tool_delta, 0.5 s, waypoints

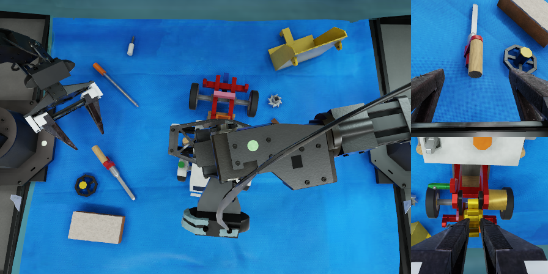R 30 474 108, 2 96 29, -100 0 8, 9. L -250 593 138, 51 38 -77, -73 -28 -62, 59. Camera 657, 1 97 23, 100 -1 0

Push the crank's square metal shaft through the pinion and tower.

R490496509501502506491 L487500508509484524501
